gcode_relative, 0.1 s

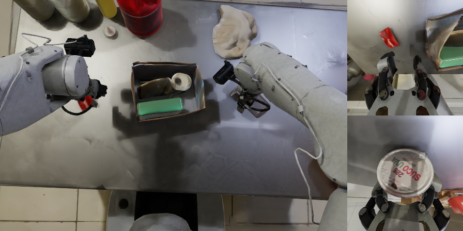R 432 -272 24, -20 -21 -96, 74 -67 0, 97. L 427 216 142, 6 0 -100, -1 -100 0, 45. Camera 299 2 861, 9 -2 -100, 2 -100 2

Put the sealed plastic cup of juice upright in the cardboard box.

T1 G91 G1 X0.0 Y0.0 Z0.0 A0.0 B0.0 C0.0 S96.5
T2 G91 G1 X2.0 Y10.8 Z-10.1 A0.0 B-0.5 C4.2 S46.0
